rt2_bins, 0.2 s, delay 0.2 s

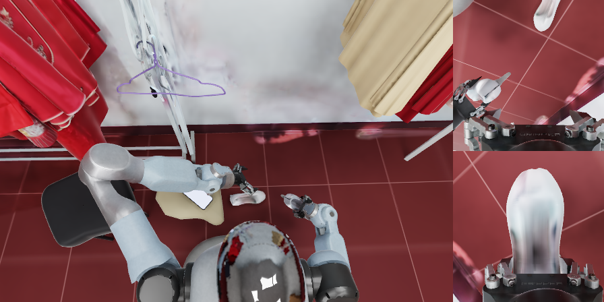R 298 -312 348, 35 6 -93, -80 53 -27, 69. L 382 -80 531, 20 -62 -76, 91 41 -9, 103. Camera 52 47 1631, 39 -1 -92, -3 -100 0

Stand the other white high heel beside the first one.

0 137 143 140 123 126 141 186 126 130 128 127 116 116 0
